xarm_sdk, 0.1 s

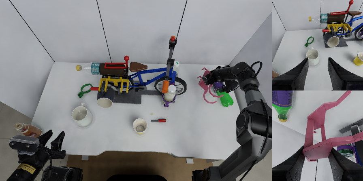R 477 -366 168, 49 22 -85, -59 79 -14, 46. L 128 292 292, 86 -11 -49, -12 -99 1, 40. Camera 1 -6 850, 49 2 -87, 3 -100 -1
right.set_servo_cartesian([477.3, -365.7, 168.1, -170.9, 31.0, -138.6])
right.set_gripper_position(390)
left.set_servo_cartesian([127.6, 292.4, 291.9, 178.6, -60.6, -5.6])
left.set_gripper_position(341)

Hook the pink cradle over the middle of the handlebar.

right.set_servo_cartesian([470.5, -340.0, 206.8, -158.1, 30.1, -126.1])
right.set_gripper_position(270)
left.set_servo_cartesian([127.4, 292.3, 292.0, 178.6, -60.7, -5.6])
left.set_gripper_position(338)
